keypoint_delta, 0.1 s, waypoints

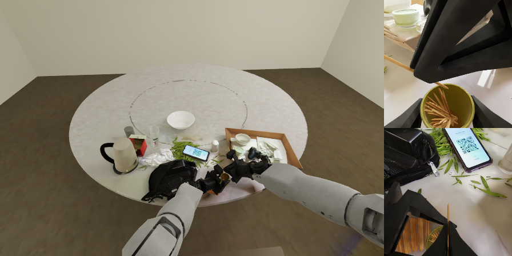R 168 760 595, -59 62 53, 67 0 75, 1. L 169 818 588, 79 30 53, 55 1 -83, 50. Base. Camera 862, 0 64 77, 100 0 0

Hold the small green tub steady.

R501501502502500504496500497 L495508497498499503503499496 B500500500
